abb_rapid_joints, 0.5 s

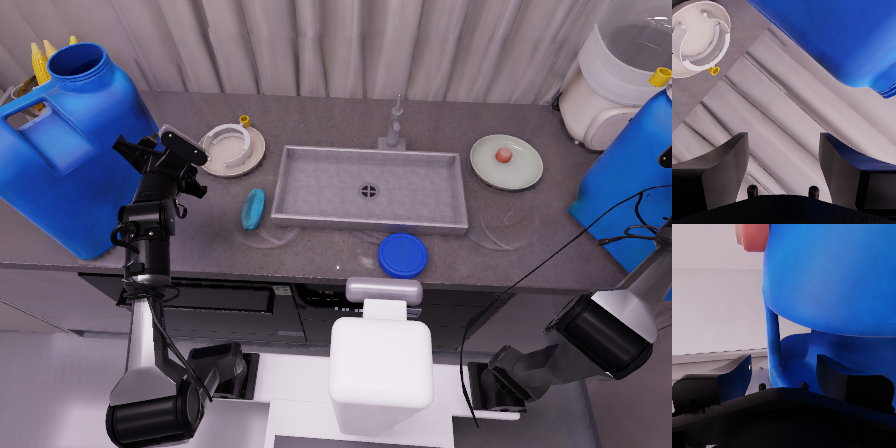R joints -45 83 -87 -9 23 -80, 313 -632 369, 64 -75 -20, -13 15 -98, 62. L joints 12 59 -65 6 30 45, 323 384 322, 92 25 -31, 7 67 74, 53. Camera -155 43 857, 52 3 -85, 4 -100 -1
T_ROB_R: MoveAbsJ [-44.7,82.7,-86.9,-9.3,22.7,-80.2], vmax, fine, tool0;
T_ROB_R: g_MoveTo 61.5;
T_ROB_L: MoveAbsJ [12.0,58.6,-64.5,6.0,30.1,45.5], vmax, fine, tool0;
T_ROB_L: g_MoveTo 53.4;

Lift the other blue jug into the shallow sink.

T_ROB_R: MoveAbsJ [-45.2,90.1,-92.7,-10.1,19.9,-79.8], vmax, fine, tool0;
T_ROB_R: g_MoveTo 62.1;
T_ROB_L: MoveAbsJ [-12.6,58.3,-58.3,-0.8,32.3,15.9], vmax, fine, tool0;
T_ROB_L: g_MoveTo 53.3;
